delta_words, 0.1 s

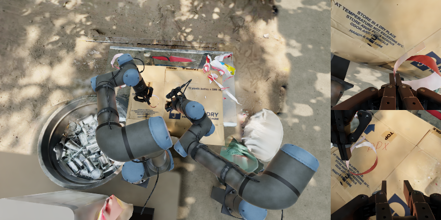R 27 1076 384, -35 82 45, 78 0 62, 27. L -102 1118 386, 33 82 -47, 82 0 58, 3. Camera 1246, 0 96 29, 100 0 0

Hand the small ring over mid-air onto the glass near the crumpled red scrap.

R right 24 up 32 near 18 tipaway 0 open 1 L left 32 up 27 away 5 tipaway 0 close 3
